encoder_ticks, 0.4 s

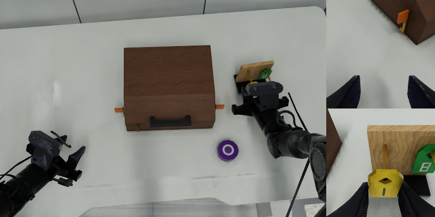R joints 4 108 -31 -5 -40 1, 408 -281 64, 83 9 -54, 10 -99 0, 30. L joints -7 83 -13 41 -31 -20, 274 193 95, 66 -44 -62, -56 -83 -1, 49. Camera 23 -17 946, 37 -2 -93, -7 -100 0
2092,3277,1691,1989,1598,2064,30,1972,2991,1898,2513,1695,1821,49

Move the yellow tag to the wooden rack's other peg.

2092,3287,1672,1987,1608,2068,25,1972,2991,1898,2513,1695,1821,50
